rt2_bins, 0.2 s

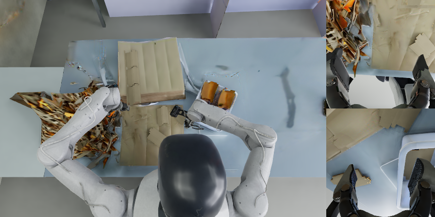R 424 -94 120, 5 7 -100, 88 -48 0, 86. L 456 314 237, 9 2 -100, 12 -99 -1, 100. Camera 72 52 1338, 34 1 -94, 0 -100 -1

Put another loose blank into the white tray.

0 111 170 124 127 129 122 74 128 128 128 128 128 128 44
